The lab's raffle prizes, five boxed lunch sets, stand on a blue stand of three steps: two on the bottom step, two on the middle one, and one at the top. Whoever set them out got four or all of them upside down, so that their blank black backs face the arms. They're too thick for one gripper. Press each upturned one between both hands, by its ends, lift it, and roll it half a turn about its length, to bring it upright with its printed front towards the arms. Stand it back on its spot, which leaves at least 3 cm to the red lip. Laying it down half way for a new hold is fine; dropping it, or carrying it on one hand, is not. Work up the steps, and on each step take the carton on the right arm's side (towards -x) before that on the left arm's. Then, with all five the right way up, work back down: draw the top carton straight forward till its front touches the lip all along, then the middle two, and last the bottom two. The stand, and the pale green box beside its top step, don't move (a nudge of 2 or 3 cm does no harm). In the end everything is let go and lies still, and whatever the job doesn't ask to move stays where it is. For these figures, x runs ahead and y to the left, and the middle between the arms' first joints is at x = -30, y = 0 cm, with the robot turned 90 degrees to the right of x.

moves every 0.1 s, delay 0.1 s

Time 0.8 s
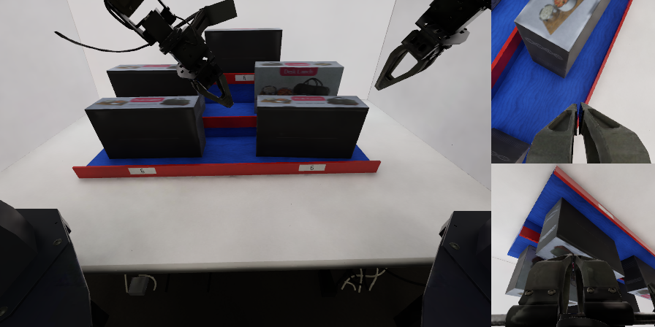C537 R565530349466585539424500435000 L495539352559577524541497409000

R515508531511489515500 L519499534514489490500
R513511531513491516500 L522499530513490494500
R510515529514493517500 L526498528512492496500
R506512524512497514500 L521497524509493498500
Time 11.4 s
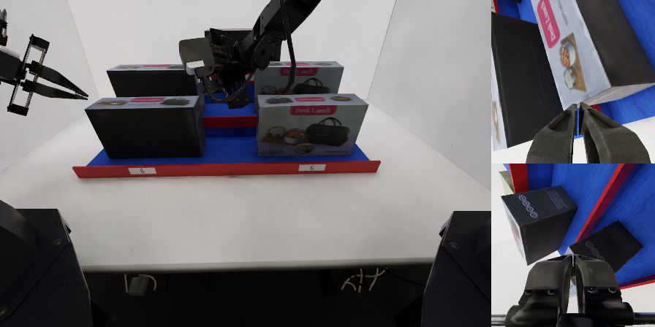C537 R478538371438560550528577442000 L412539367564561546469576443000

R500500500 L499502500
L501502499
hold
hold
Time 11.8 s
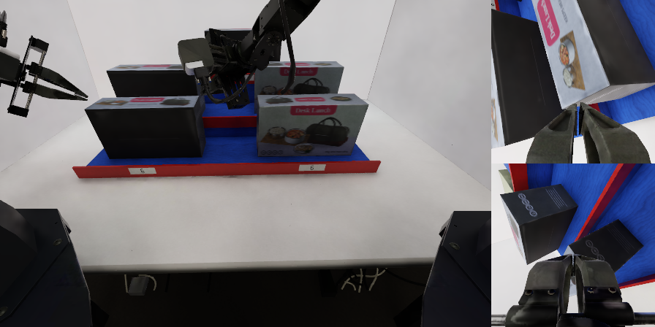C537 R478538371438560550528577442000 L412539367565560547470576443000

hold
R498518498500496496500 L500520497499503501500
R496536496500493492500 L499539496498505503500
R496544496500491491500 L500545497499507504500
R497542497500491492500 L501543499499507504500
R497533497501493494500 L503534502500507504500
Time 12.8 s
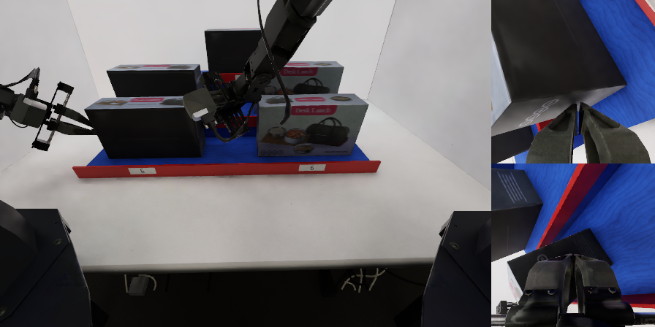C537 R475558369440568541546572448000 L413560365566565538460573445000

R450484453500485507500 L546495501500515495500
R452479454501487507500 L544489502500513495500
R454473456501488508500 L543482502500511494500
R455461456502490509500 L542470502501510494500
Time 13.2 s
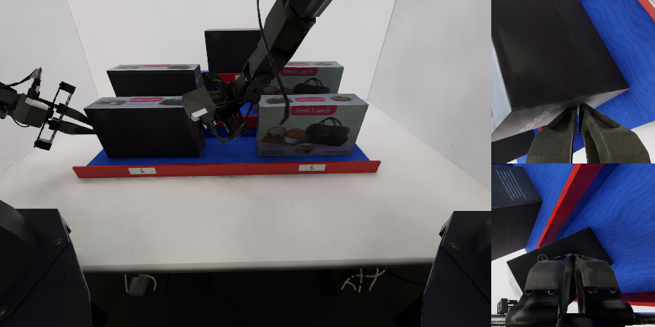C537 R475558368439568540545572447000 L413560366566564538460574445000

R456449455503490510500 L542460501503510493500
R457436453510485508500 L543453498508513496500
R458432452515481506500 L542450494512517498500
R457433450525472500500 L541452492522524503500
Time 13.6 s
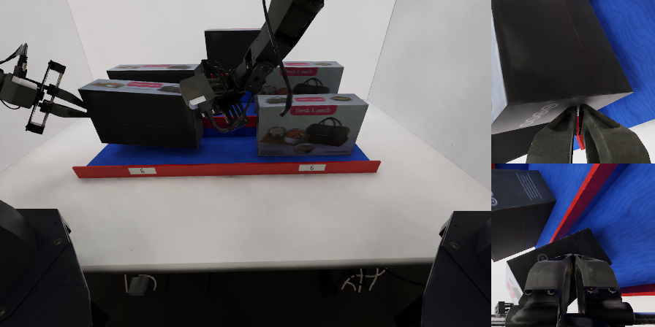C537 R475550368438565544543575450000 L414547367566561543460577451000

R458436449533465496500 L541456491529531508500
R459445450539459490500 L541466491534537513500
R459454451541457487500 L541474492537540517500
R459465453543456484500 L541485493538542519500
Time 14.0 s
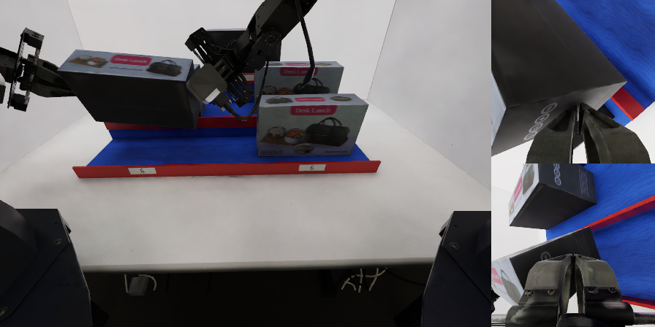C537 R475537367435559548566575497000 L414534366567558547437577495000

R459472454544455482500 L542492494539544520500
R459477453544455481500 L541495495539544521500
R460477454544454480500 L540496496539544521500
R459478453544454480500 L540496496539544521500
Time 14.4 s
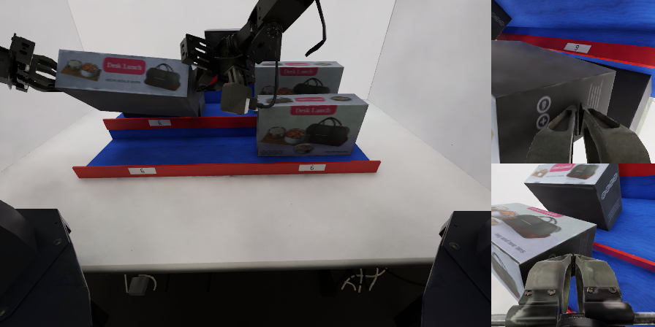C537 R475535367434558548574536557000 L415533365567557548427539556000

R459477454545453480500 L541496496539544521500
R458477454545453480500 L542497497539545521500
R458477453545453480500 L542497498539545522500
R458476453546453480500 L543497498539545522500
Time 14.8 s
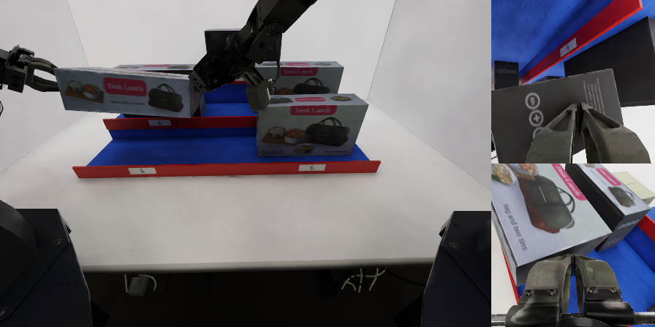C537 R476535368434558548542475587000 L414533364566557548454480587000

R458476453546453480500 L543497498540546522500
R458477452545453480500 L543497499540546522500
R459477453545453480500 L544497500540546522500
R460477454545453480500 L544496500539545522500
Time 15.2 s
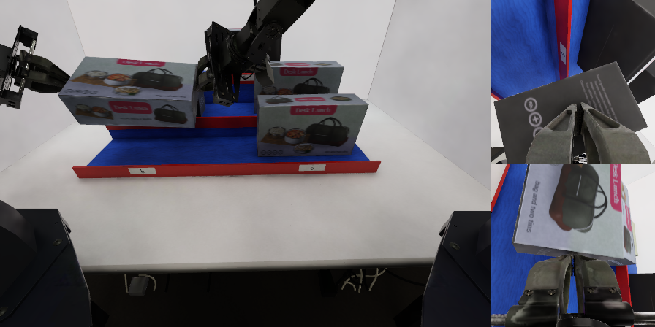C537 R476535367434558548486428568000 L414534364566557548507432573000

R460478453546453479500 L543496501540545523500
R460478454546452479500 L544495501540546523500
R460478454546452479500 L544495501541546523500
R461478454546452479500 L544495502541546523500
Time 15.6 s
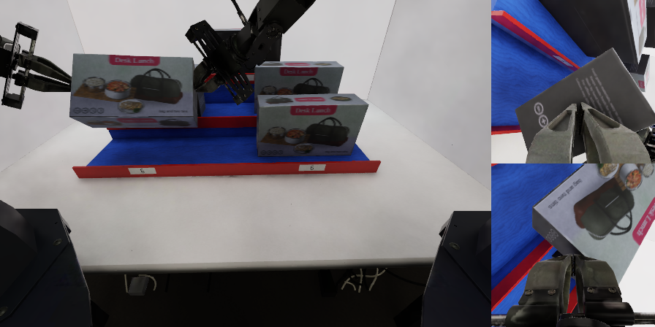C537 R475535367434558548438422509000 L414534364566558548555419521000

R461478455546453479500 L544494502541546523500
R462478455545453480500 L544494501541545523500
R462478456545454480500 L543494501541545523500
R462482458543455481500 L543498502538544522500
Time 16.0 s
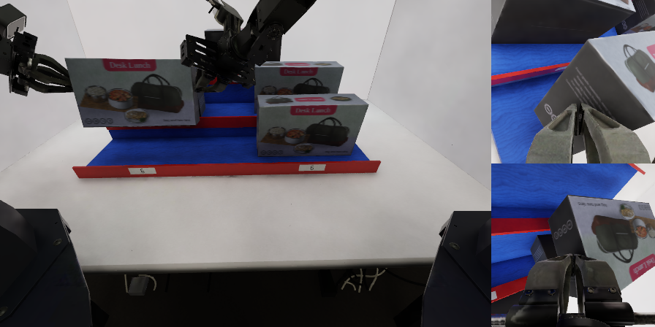C537 R475535366434559547426462444000 L414534365566558548575450457000

R462485460540457481500 L545503502535543520500
R461495462532462485500 L547513503528540516500
R461505464525466487500 L549522504521536512500
R461513467516473492500 L550529504512530507500
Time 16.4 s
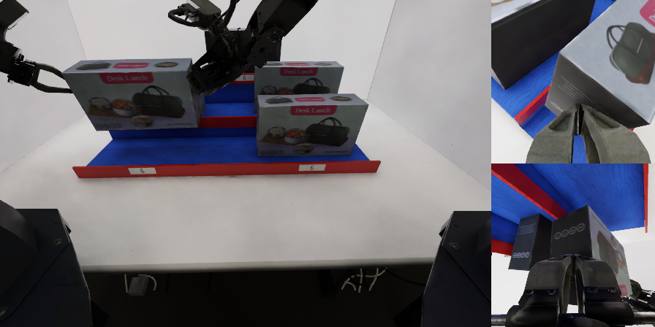C537 R475537365435560546450512414000 L413537366565559548561497421000

R460515470510477496500 L549532505506526504500
R458511472506481500500 L549531504502523502500
R459507475504483502500 L550529503500522501500
R460499475503486504500 L551521501499520500500
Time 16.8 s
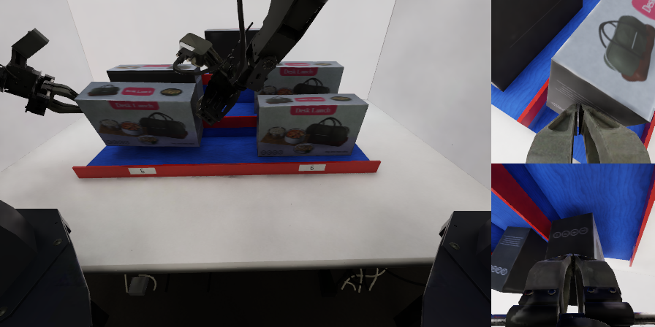C537 R475551364437566541467525409000 L412549367565561544550508414000

R460492476504487505500 L551515500500519499500
R463486478504489505500 L549509498499518499500
R467486480503490505500 L548506496499518498500
R477488487502493504500 L539504497499515499500
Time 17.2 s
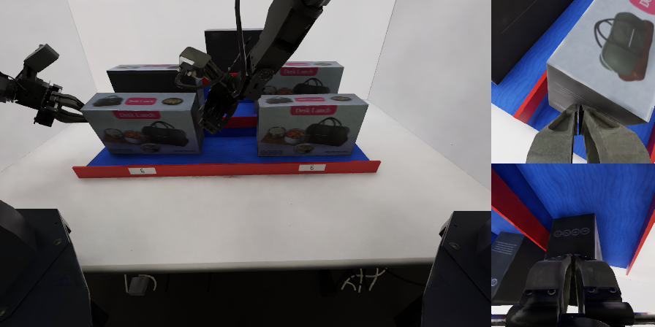C537 R474555365437567540471527408000 L412554368564564543548510413000

R487491496502497502500 L531502498499511500500
R495493502501500501500 L522501500500508501500
R504495510501502500500 L514502500500506501500
R508496514501503500500 L508501498500504501500
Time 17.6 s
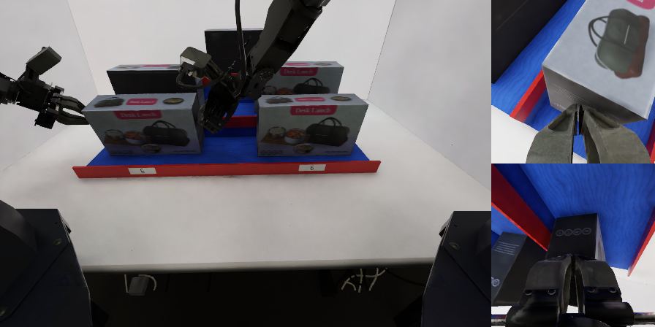C537 R475555366438567540470527409000 L412555368564565541547510412000

R513497517501504500500 L501500498500502501500
R513491514501505501500 L497494498501499500500
R515487512500506502500 L493489496501497499500
R512468512492514514500 L489481503489485494500
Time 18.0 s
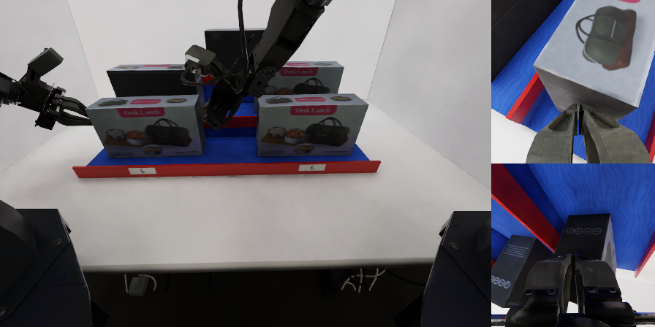C537 R477554370439567542467527410000 L412556367564565540546509412000

R508450512484521525500 L485473511478474489500
R505437511475525534500 L484468519471467486500
R504431511471526538500 L483465524469463485500
R505444513465529536500 L486465524469462485500
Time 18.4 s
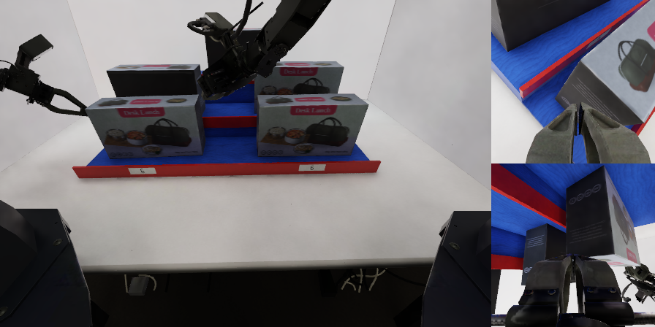C537 R478539373431557545440490420000 L407550369561568541573472438000

R506461516461532534500 L491465525471462485500
R504473520458533532500 L495466525473463485500
R502478522457533531500 L497467524474464484500
R501481523457532531500 L498469523475465484500
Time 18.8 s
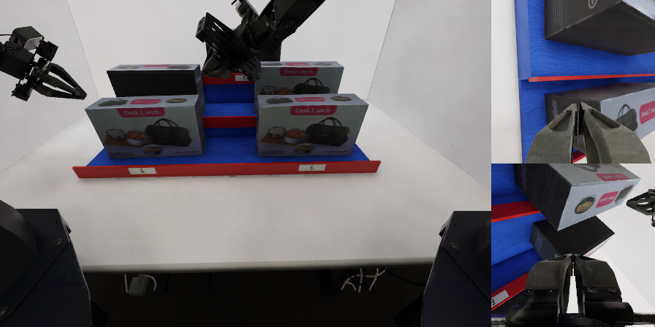C537 R478528378426549546435429473000 L404541375556572541579438501000

R500487522457531531500 L499469522476465484500
R500493522456531530500 L500470522477466484500
R499494521455531530500 L501471522478466484500
R498495521455530530500 L501472523478465483500
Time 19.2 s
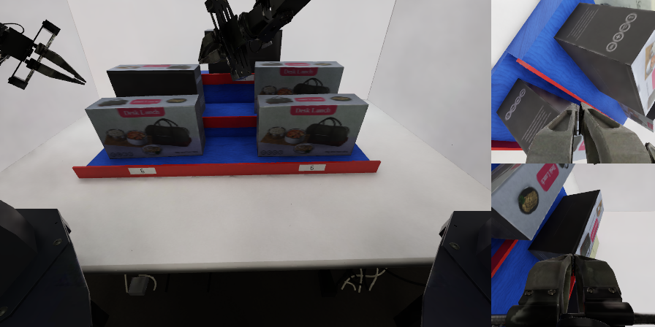C537 R476523384426546548475414544000 L404535381554574540547434558000

R497495522456530530500 L501474522477464481500
R497496521455530530500 L500478523475462479500
R498496521455530530500 L499482523474461477500
R497496521456530530500 L500486524472460474500
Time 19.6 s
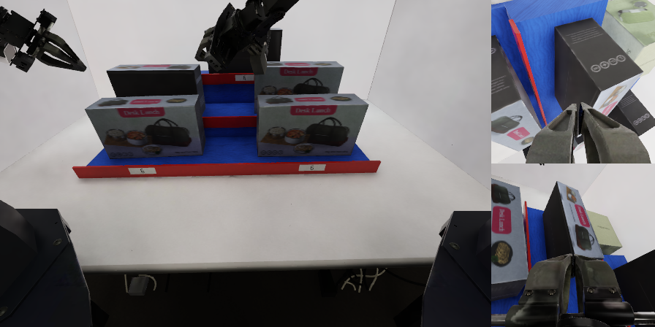C537 R473523390426546549537467587000 L403528388554573542483461590000

R497497522456530530500 L501487526471459472500
R499499522466526524500 L502491523475466475500
R503502521475522517500 L503493520480474480500
R505501516488513508500 L503493513490487490500
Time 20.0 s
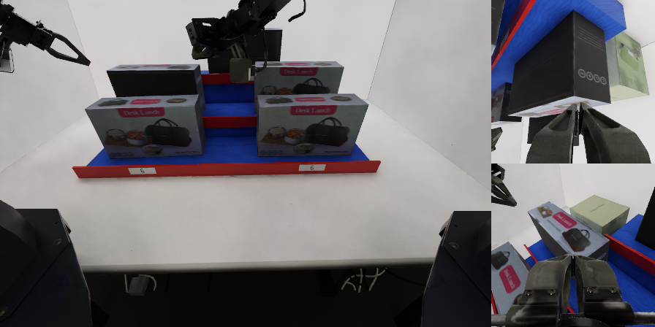C537 R471524395427546551565525572000 L403527395558570542436507576000

R505498510496506503500 L504492508498496497500
R505497507 L503492506
R506496506 L503493505
R506496506 L503493505
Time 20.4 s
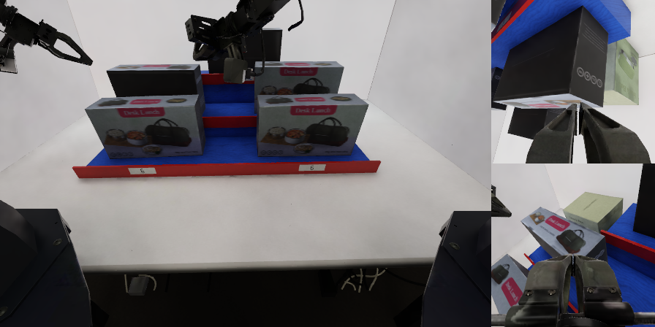C537 R470524396428546552567529568000 L403526396559569542433512573000

R506496506 L503492505
R505497505 L503493504
R504497503 L501495503
R501497501 L500496501
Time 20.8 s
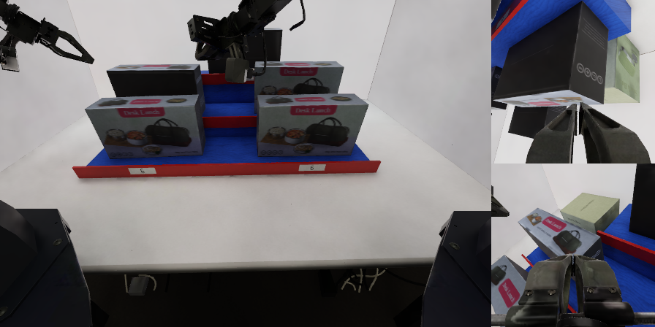C537 R472524398429546553568529567000 L404526397559569542433511574000

R500496500 L500497500
R500497500 L500497500
R500497500 L499497500
R500497500 L500497500
R500497500 L500497500
R500497500
hold
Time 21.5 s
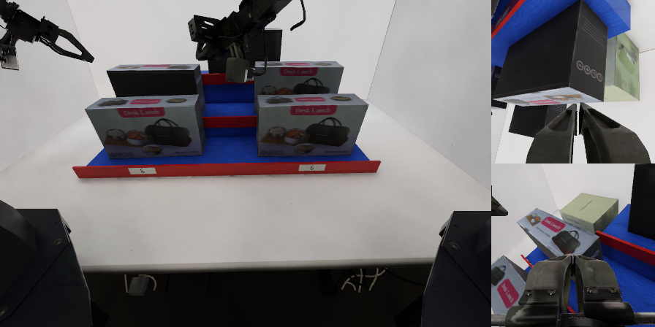C537 R472524398429546553568529567000 L404525397558569543434511574000

hold
hold
hold
hold
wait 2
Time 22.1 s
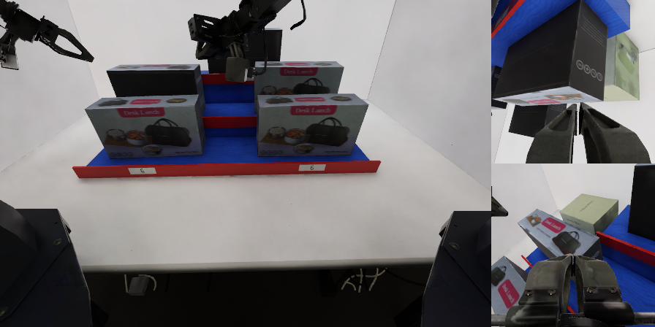C537 R472523398429546553568529567000 L404525397558569543434510574000

hold
R498494499492504507500 L498497506493491496500
R495487499483507515500 L496494512486481492500
R492493501475513519500 L501501517477473482500
R490504503469516521500 L507513519471469473500
R500520520477523514500 L509521516472473469500
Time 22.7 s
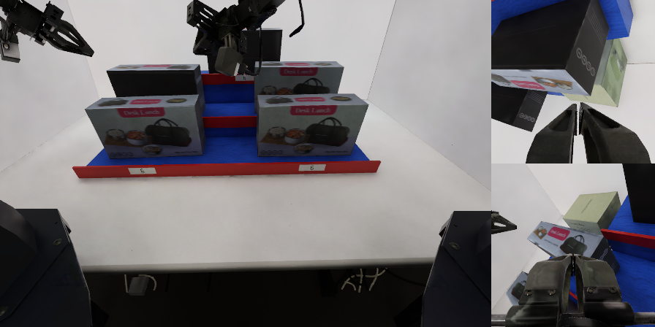C537 R470519398426543552566561544000 L404523402558569544419541543000

R511536536486529506500 L508523513476478469500
R509547526493519497500 L505531507485489481500
R500552508496505493500 L503540503493497492500
R493550497497497492500 L502543501497501498500
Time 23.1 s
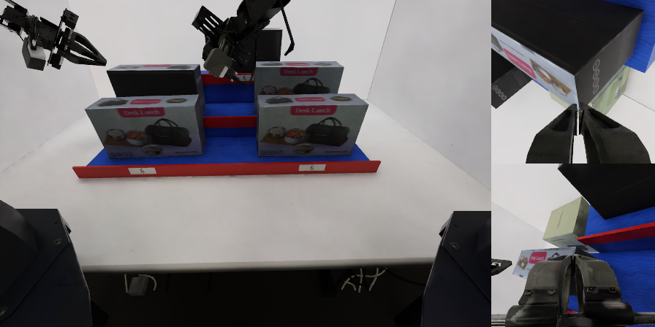C537 R474528408438547563572567520000 L407530406567562541427566519000

R491548494498495492500 L502543501499503500500
R491543493498494493500 L504541499498503500500
R491541492498494494500 L505538498498503500500
R492535493498495495500 L505531498498503500500
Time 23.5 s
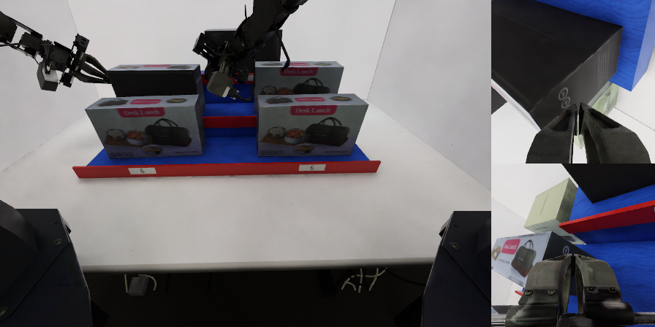C537 R473541408440553560576560523000 L407543407567563539427565521000

R493531493498496496500 L505527498
R479521482498494498500 L519518500499504498500
R466513470498491499500 L533510502499507496500
R444507449497486501500 L558502504499511493500
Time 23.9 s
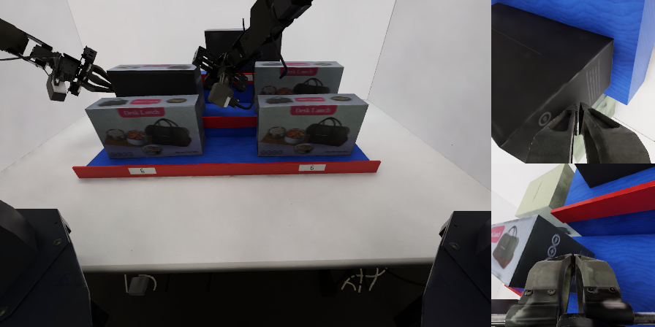C537 R471546407439555558577558526000 L409547407568563538427565523000

R426502430496482503500 L581498504499515490500
R429496432496484504500 L578491504499514490500
R431490434497485505500 L577485503499514490500
R432477433498485506500 L576473500500514491500
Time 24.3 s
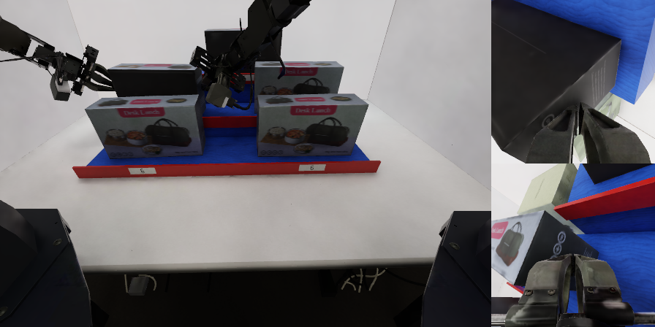C537 R471546406439555557576559525000 L410546408569561539429567522000

R433466430499485506500 L576461497501515491500
R434450427506482504500 L573449493507518495500
R435440425512478501500 L570449487511521498500
R434440421520472495500 L566453483519528503500
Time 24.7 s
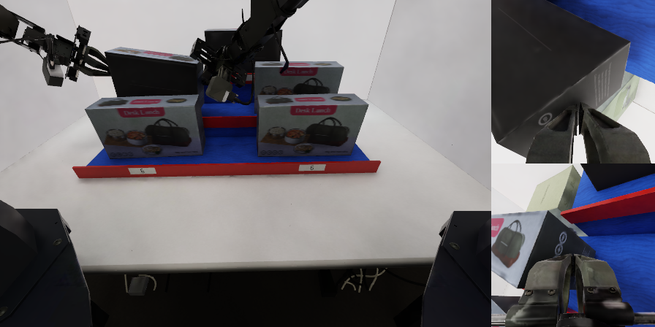C537 R472539405438553558576559527000 L411533407571557542430566528000

R433442417526466490500 L562457480526532507500
R430452417533461483500 L558468481533537511500
R428463417537458478500 L555476484537539514500
R425476419539456475500 L553487490539541516500
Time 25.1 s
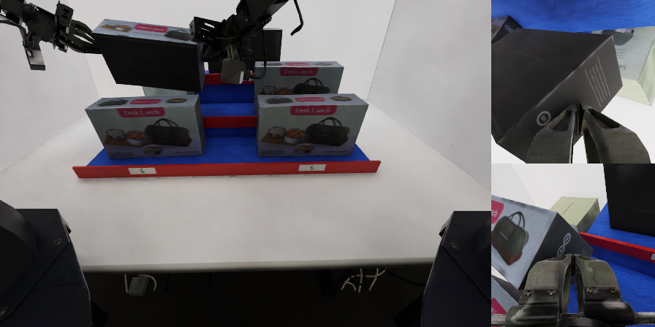C537 R475525403438547562577526558000 L414520402572555542434535566000

R424484421539455473500 L553493494540541517500
R422488421538455473500 L553498496540541517500
R421489422539454472500 L553498498540541517500
R421487422540454472500 L554499498540541517500
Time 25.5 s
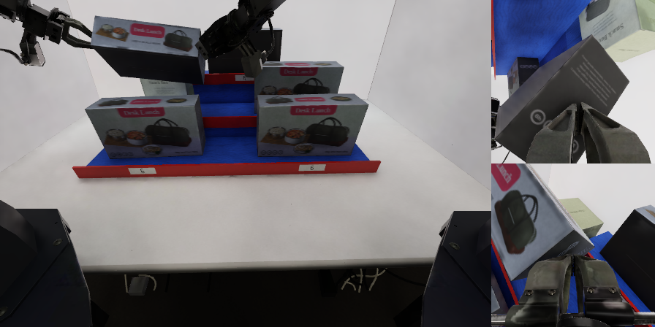C537 R476523402438546563552465578000 L414518400572555542464477591000

R421489422540453472500 L554497499540541518500
R421488421540453472500 L554498500540541518500
R421489421540453471500 L554497500541541518500
R422489422540453471500 L554497500542541518500
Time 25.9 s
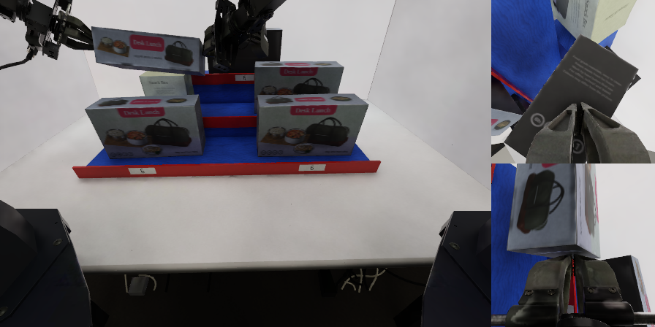C537 R475523402437546562500419559000 L414519399571556542512431571000

R422489422540453471500 L555497501541541518500
R423489423541453471500 L555495501541541518500
R423489423541453471500 L556495501542541518500
R424490423541453471500 L557495501542542519500
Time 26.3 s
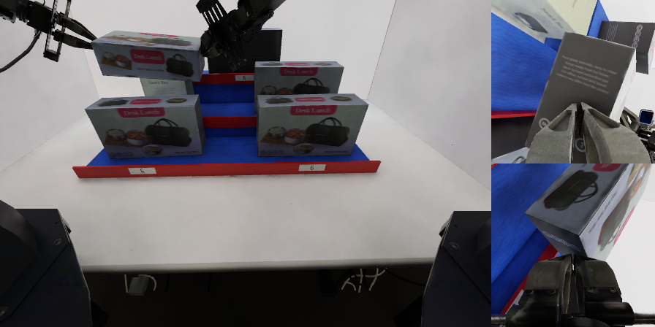C537 R475522402437547562447416509000 L413520399571556543554418517000

R425490424541453471500 L557495501542541518500
R426490425540454471500 L557494501541541518500
R427491426540454471500 L559495501541542518500
R428491427541454471500 L558495501541542519500
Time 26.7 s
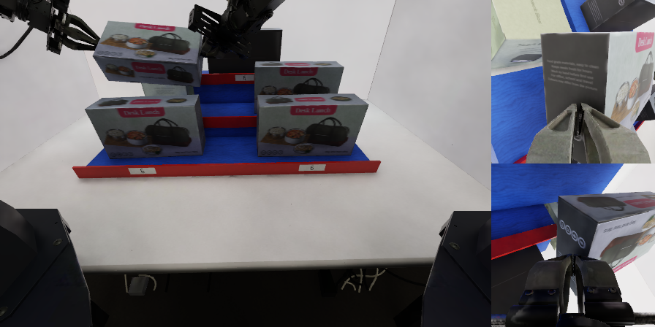C537 R474523401436547561423456453000 L412520400570556545571446455000

R429490429541454471500 L560496500541543519500
R430490429541455472500 L562496500541543519500
R430490430541455472500 L563496500541544519500
R431491430540455473500 L565498499540544518500
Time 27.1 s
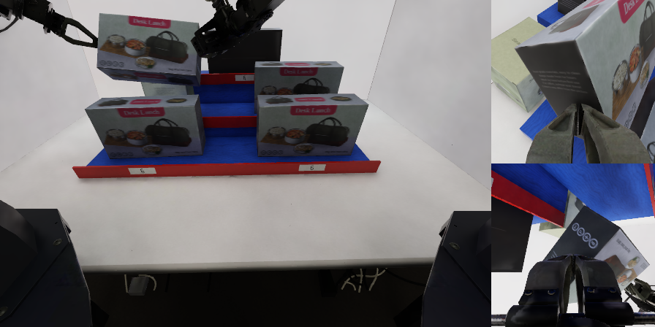C537 R474523400436547561442522422000 L411519401569556547554504416000

R431490431539456473500 L565498499539544518500
R431494435535458475500 L567503502535542516500
R430498438533459477500 L568507506532540514500
R429507446526464482500 L570518512524535510500
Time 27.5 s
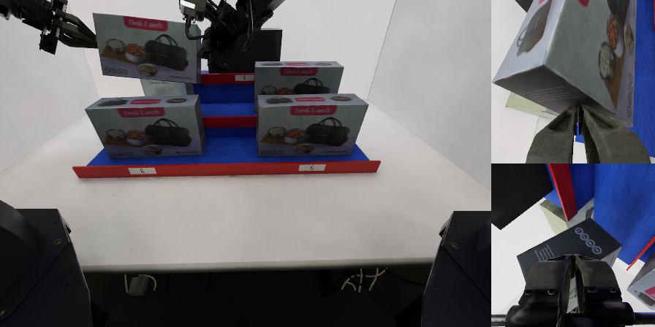C537 R473523400436548560490572432000 L411518401569556547511556418000

R428516452518469487500 L572529517517531507500
R428523455510474493500 L576535519509527503500
R431526456505477496500 L580538519504524500500
R434526455501479498500 L585538515500522498500
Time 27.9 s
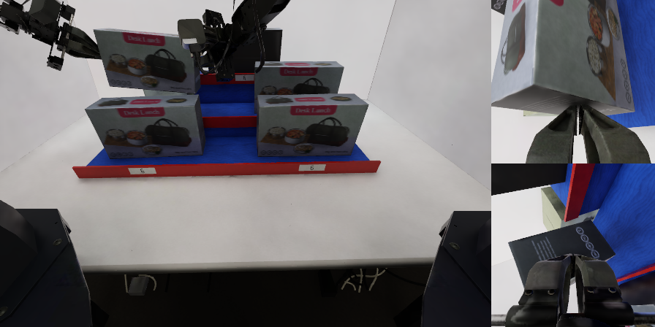C537 R470531402435550557520584450000 L408526405567557547488572431000

R437524455499481499500 L589537511498522497500
R439516453499483500500 L593529508498522497500
R441509452500484501500 L594522506498522496500
R446504455500486501500 L590517503498521497500
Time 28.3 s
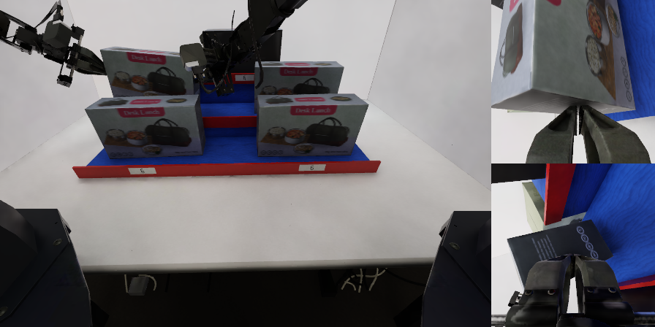C537 R468541403434553553527583451000 L406537408567558547485572432000

R451501458500487501500 L586515501497520498500
R466499473500491501500 L570514500497517500500
R480498487500496501500 L553515499496514501500
R492499498500499501500 L534515498496510501500
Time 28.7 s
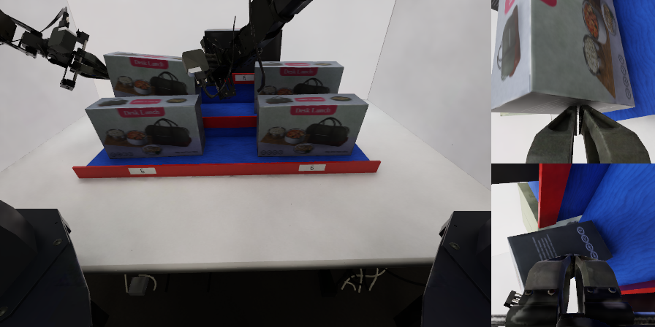C537 R469543404435554553529583452000 L408539408566561544481571432000

R501500506500501500500 L513514496497505502500
R504501507500502500500 L503511497498502501500
R508504509500503500500 L496508497499499500500
R510500507499503501500 L492502496
